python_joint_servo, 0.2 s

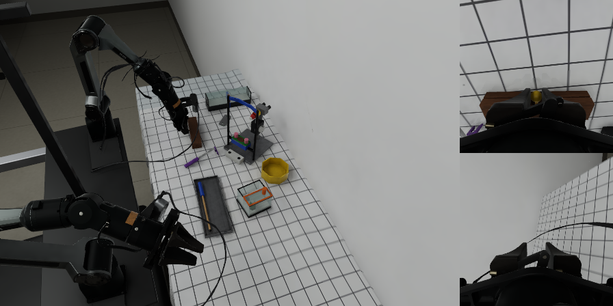R joints -6 30 -25 -42 30 -67, 214 -394 245, 81 -43 -40, -52 -19 -83, 28. L joints -23 93 -41 6 25 -21, 291 216 34, 26 -3 -96, 10 100 0, 14. Camera 199 -694 836, 20 67 -72, 96 -28 0
right.servo_j([-0.099, 0.519, -0.433, -0.736, 0.527, -1.176])
right.gripper.move(0.028)
left.servo_j([-0.404, 1.631, -0.719, 0.113, 0.443, -0.364])
left.gripper.move(0.014)

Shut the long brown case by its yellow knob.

left.servo_j([-0.393, 1.643, -0.694, 0.102, 0.413, -0.343])
left.gripper.move(0.000)
